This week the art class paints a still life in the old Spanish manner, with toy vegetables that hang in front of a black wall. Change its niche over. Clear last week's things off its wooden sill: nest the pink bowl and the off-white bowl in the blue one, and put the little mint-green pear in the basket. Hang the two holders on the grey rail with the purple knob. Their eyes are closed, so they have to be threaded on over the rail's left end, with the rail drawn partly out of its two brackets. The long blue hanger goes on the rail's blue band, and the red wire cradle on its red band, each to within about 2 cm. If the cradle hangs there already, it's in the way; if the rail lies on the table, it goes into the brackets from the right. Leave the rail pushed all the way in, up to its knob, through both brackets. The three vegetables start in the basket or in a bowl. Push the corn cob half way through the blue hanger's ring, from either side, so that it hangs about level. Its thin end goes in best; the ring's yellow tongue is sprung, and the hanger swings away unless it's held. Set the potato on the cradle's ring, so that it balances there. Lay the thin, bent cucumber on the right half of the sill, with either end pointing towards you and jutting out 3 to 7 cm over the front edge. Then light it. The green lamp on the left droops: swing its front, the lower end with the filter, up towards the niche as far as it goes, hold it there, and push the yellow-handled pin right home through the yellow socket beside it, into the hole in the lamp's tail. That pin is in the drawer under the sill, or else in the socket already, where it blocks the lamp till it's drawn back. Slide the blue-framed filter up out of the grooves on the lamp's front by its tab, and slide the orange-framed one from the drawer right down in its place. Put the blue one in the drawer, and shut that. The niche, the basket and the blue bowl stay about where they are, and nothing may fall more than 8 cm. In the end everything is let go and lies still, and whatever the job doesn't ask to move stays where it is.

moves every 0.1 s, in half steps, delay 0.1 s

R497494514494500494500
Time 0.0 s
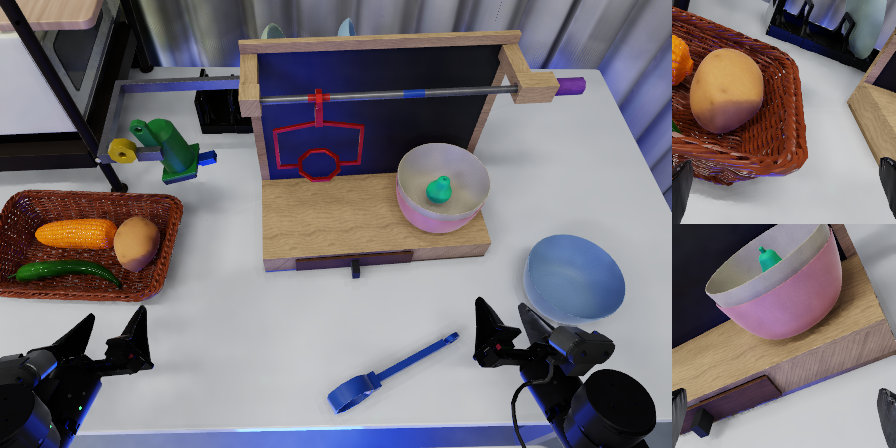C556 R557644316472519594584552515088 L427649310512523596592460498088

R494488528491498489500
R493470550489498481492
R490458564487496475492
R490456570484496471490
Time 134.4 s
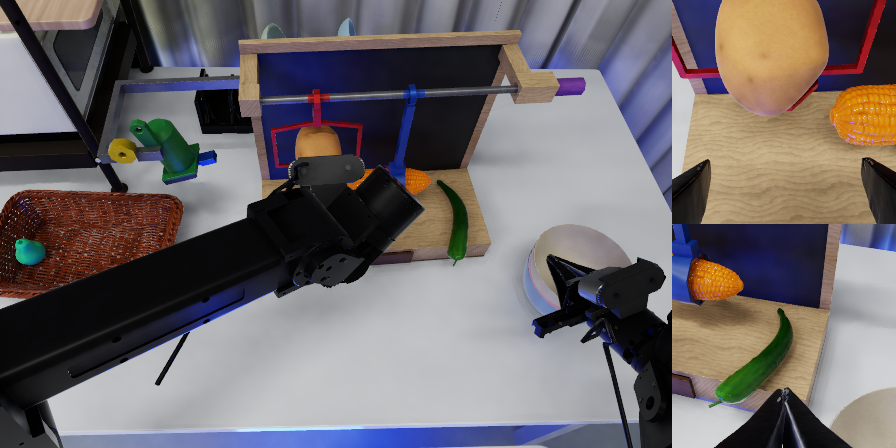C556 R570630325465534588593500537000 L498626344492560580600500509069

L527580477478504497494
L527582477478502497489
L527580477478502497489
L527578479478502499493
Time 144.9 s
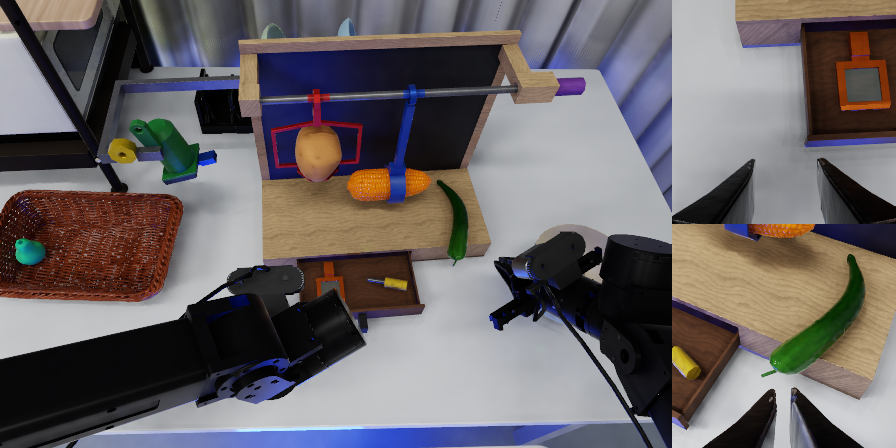C556 R557639328459558570585497553007 L483646309497581559600500506029

R470522506485486483500 L427496474502504500500
R484516503491492487500 L455498483
R484516503491490487506 L457500484502504500500
R478518505489488485506 L445500479
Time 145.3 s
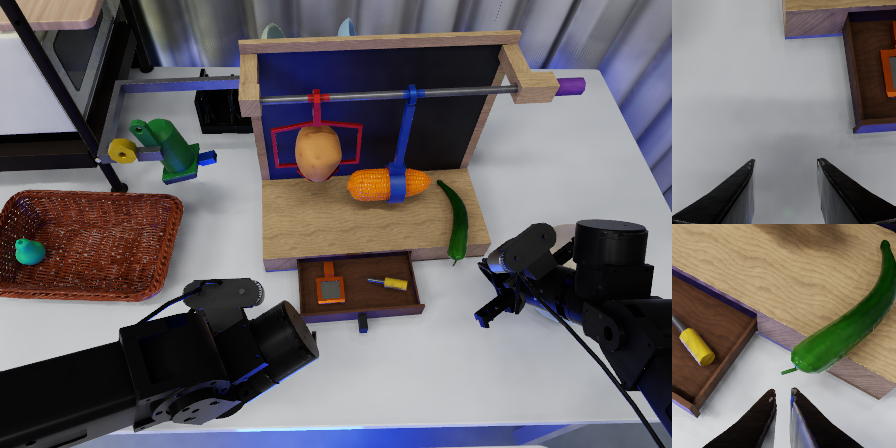C556 R553642329459567562581495559008 L472646306498580560600500504029

R472520506485484483500 L431496476504504500500
R468524506483482479500 L435498476
R462530508481478475500 L439498479502504500500
R462532506481476473506 L465500486
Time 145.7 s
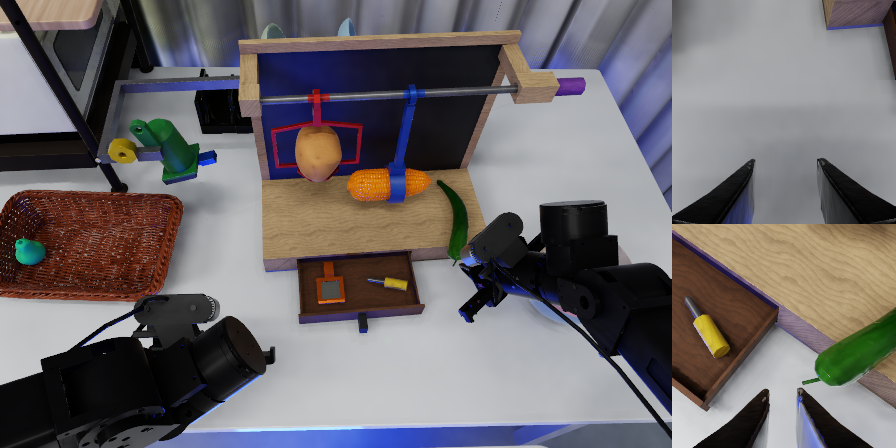C556 R547646330460576551573493568012 L461645301499579561600499503029

R462532506481474473506 L486500493
R464530506483474473506
R464532504484474471500
R466530504486472471500
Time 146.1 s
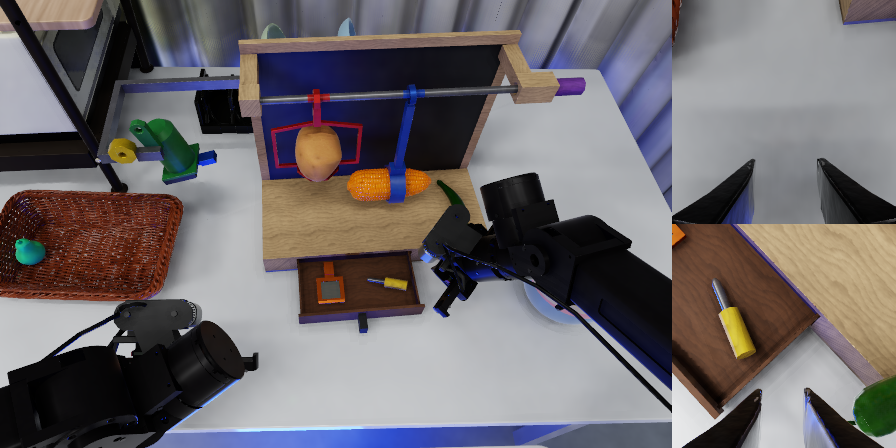C556 R539651332466587536559490580019 L458645300499579561600500502029

R468530504486472471500
R470530502486472471505
R472528500485474473505
R482520497489482481500
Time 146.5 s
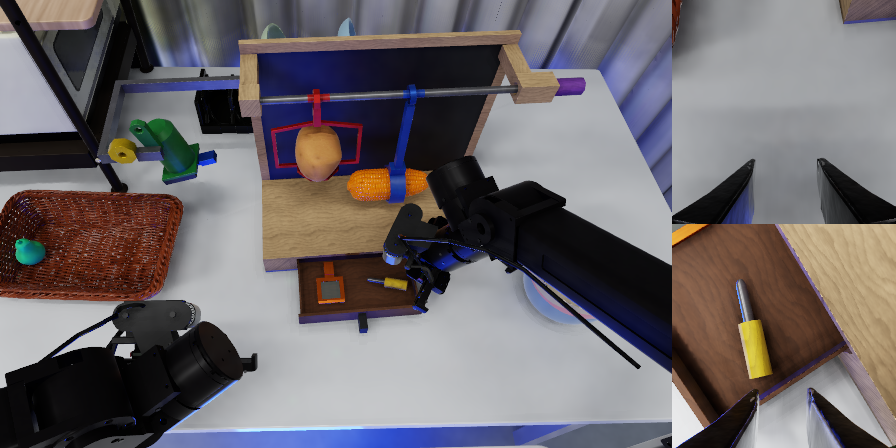C556 R532656334476594524542488590023 L457645300499579561600500502029

R488518497491484483500
R488516497493486484500
R488516499493486486500
R490514497493488488500
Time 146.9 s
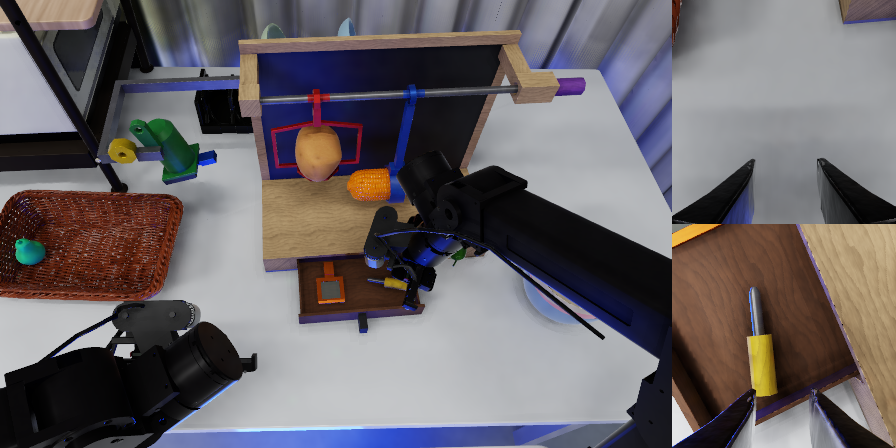C556 R529658335483597518532488594024 L457645300500579561600499502029

R494512498495490490500
R492512496495490490500
R492514496493490490500
R492514496493490488500
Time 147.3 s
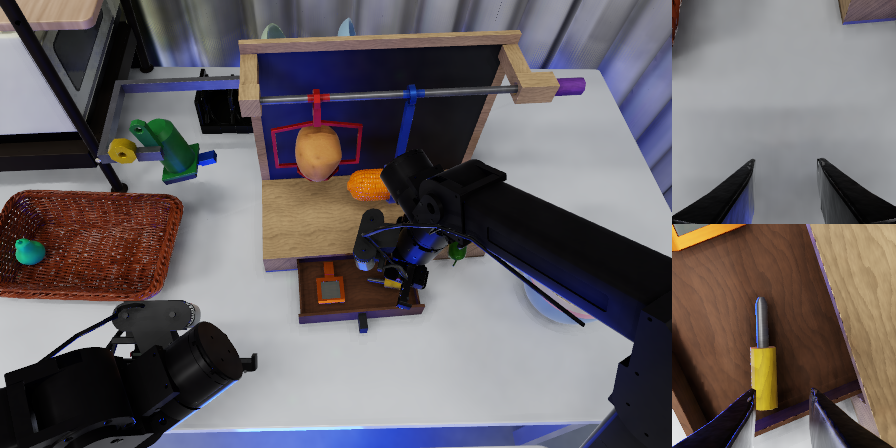C556 R527659335487598516525488596024 L457645300500579561600499502029

R496512494494494492500
R500508494496496494500
R504506494
R502506494
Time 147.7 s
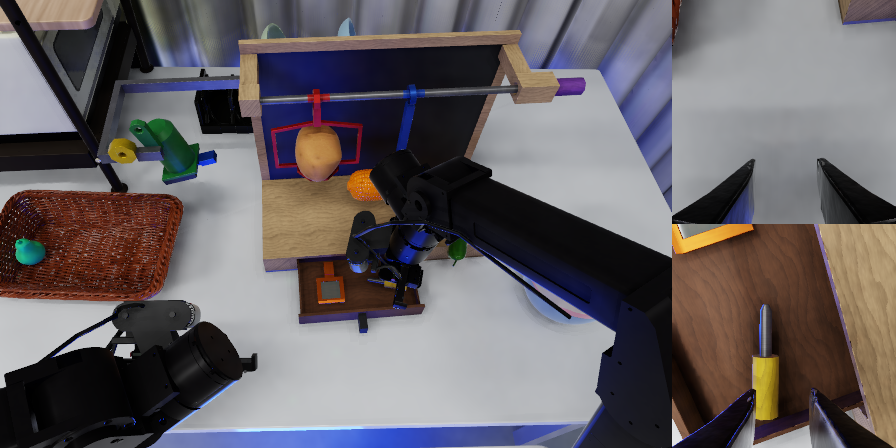C556 R526660336490598514521488597024 L457645300500579561600499502029

R502506494
R502506494
R502506494
R502506494
R502506494
R502504496
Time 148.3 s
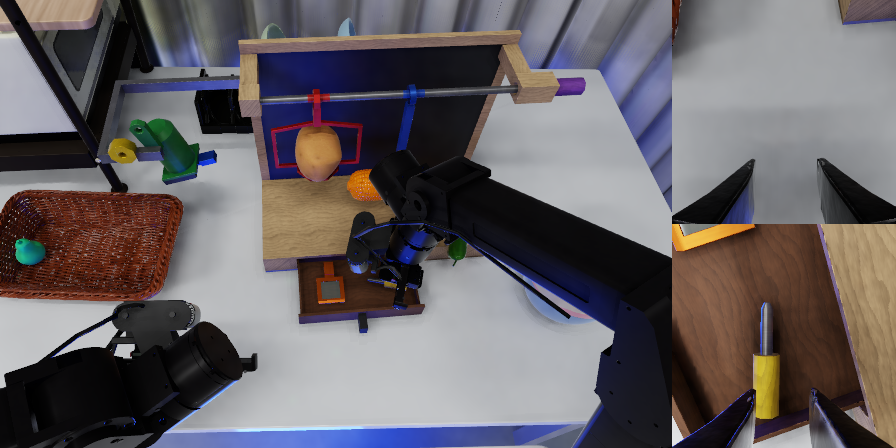C556 R526660335491599513521489597024 L457645300500579561600499502029

hold
hold
hold
R500514498
R500524496
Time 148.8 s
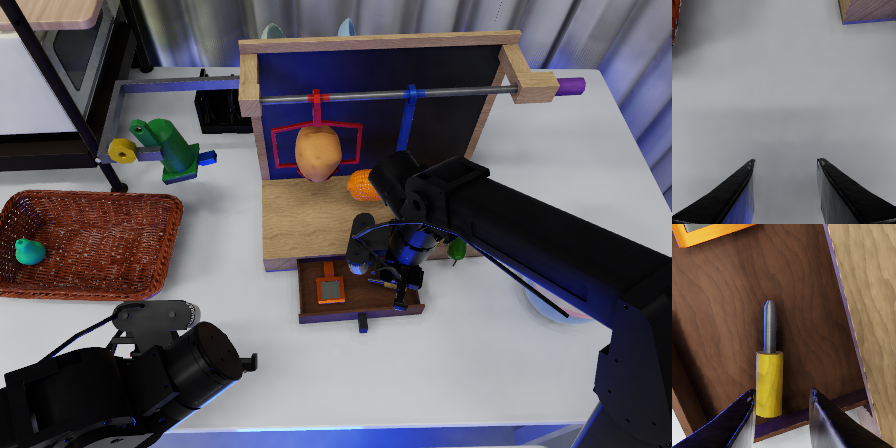C556 R526661335491599513521489597024 L457645300500579561600499502029

R500536496500502500500
R498540500
R498536502
R498530504
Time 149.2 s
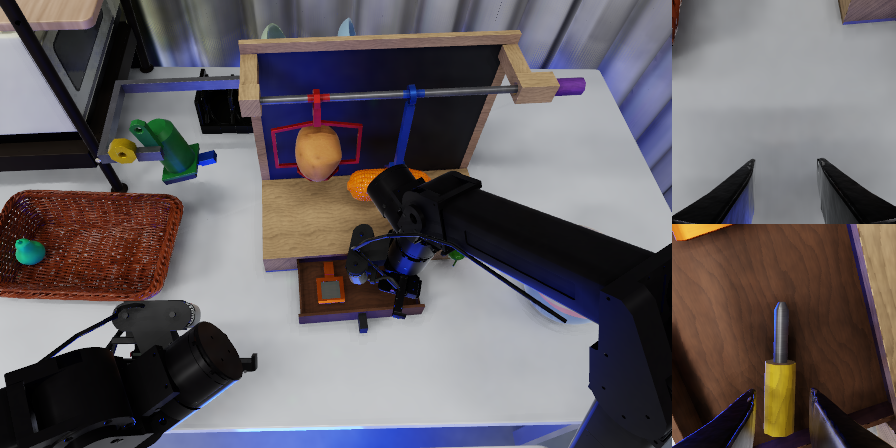C556 R527667334492599512521490597024 L457645300500579561600499502029

R498522502
R498518502
R500508502500502502482
R500504502500502502482
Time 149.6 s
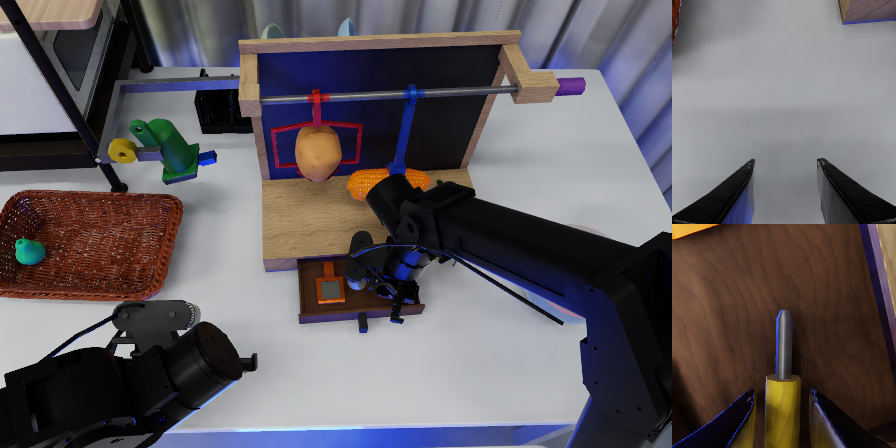C556 R526671334491599512521490597020 L457645300500579561600499502029

R500502500500502502490
R500502500500502500492
R498502500500502500492
R500502500500502502492
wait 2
R498484500
R498466500
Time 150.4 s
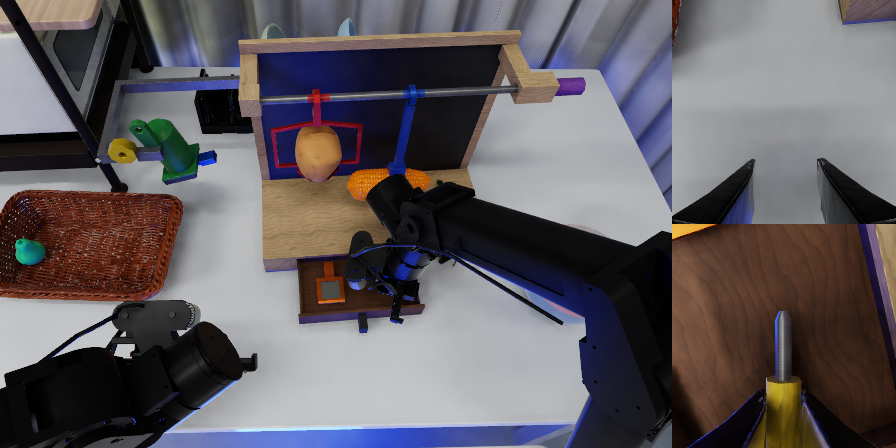C556 R526671334491599512521490597015 L457645300500579561600499502029

R496450492500506500490
R493442486500512502490
R488460471498524500490
R482476463498534500490
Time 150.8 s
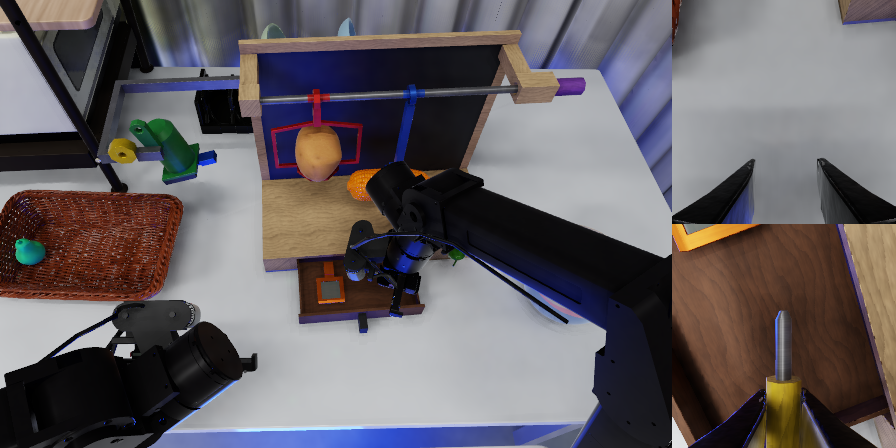C556 R525663333491599513526489596015 L457645300500579561600499502029

R478490455498542500490
R478494455498548502490
R478496455500550502490
R478498457500550502490
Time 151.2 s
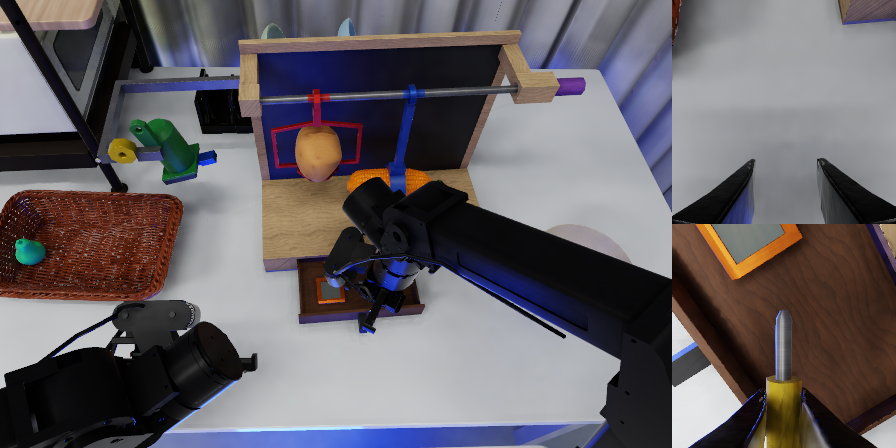C556 R521661325495599514547491588014 L457645300500579561600499502029

R476496457500550500490
R476496457500550500490
R478496457502550500490
R478496457502550500490
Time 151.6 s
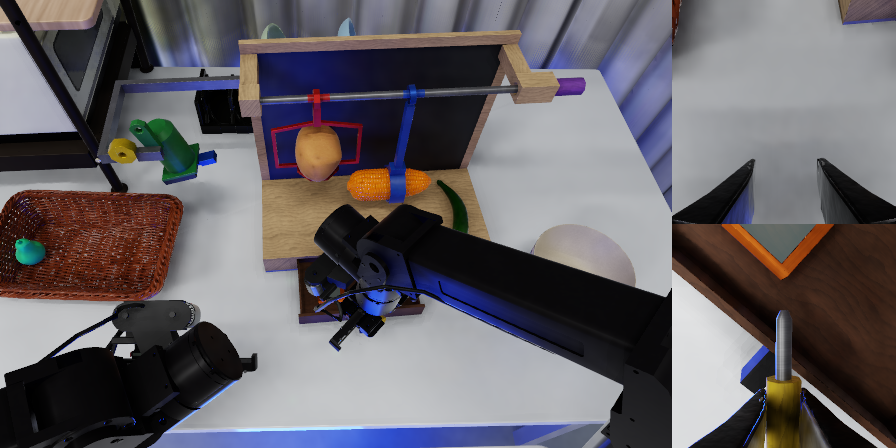C556 R516661317498599514567491574014 L457645300500579561600499502029

R478496457502550500490
R478496459500550500490
R478496461502550500490
R480498461502548500490
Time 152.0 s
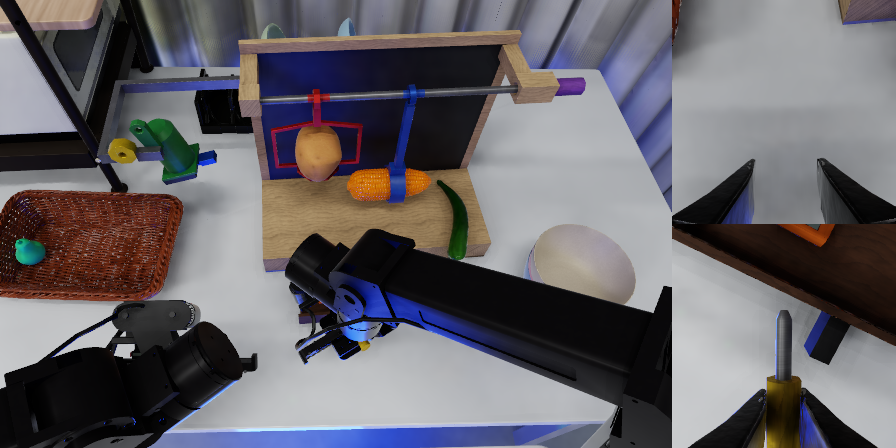C556 R510661307502599513587492549015 L457645300500579561600499502029

R486498467502540498490
R489498475502534498490
R497512490502520498490
R502526500502510498490
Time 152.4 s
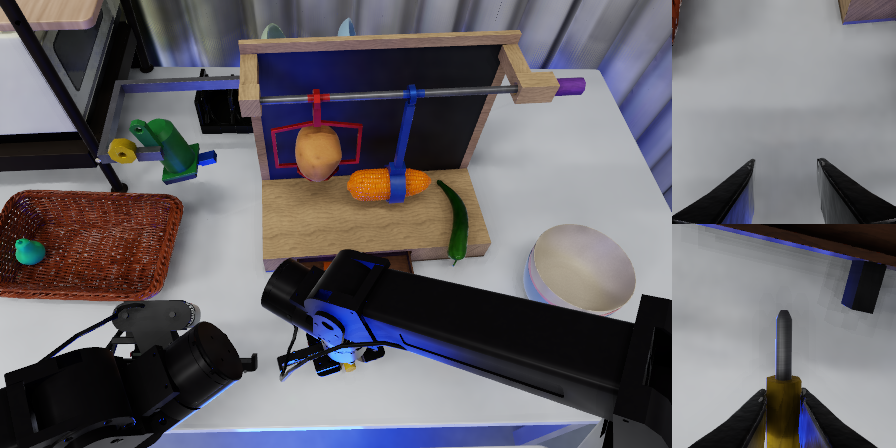C556 R506661300504599512595492530015 L457645300500579561600499502029

R504542506
R502550508
R500546508
R500536506
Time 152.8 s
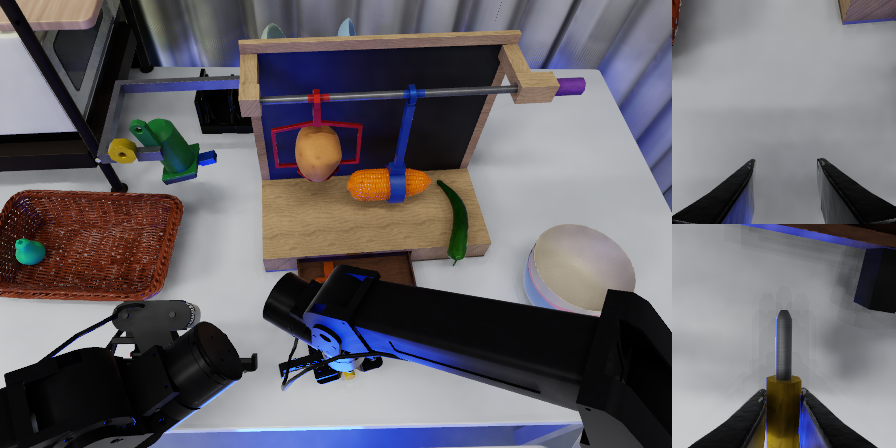C556 R507669300506599512596491527015 L457645300500579561600499502029

R500522506
R500514506
R502508506504502498516
R502504504504502498516
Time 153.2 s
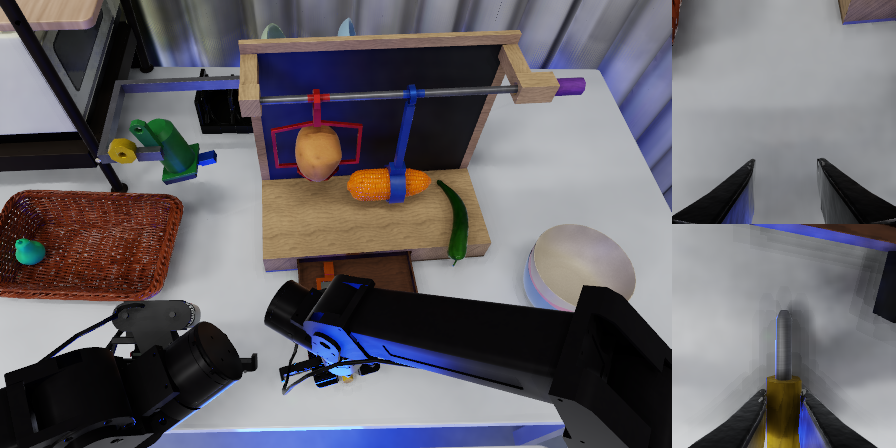C556 R506674300505599512596492527016 L457645300500579561600499502029

R504500504504502498512
R504500504
R502500504
R504500504
R504500504
R502500504
R502500504
R504482504
R504466504
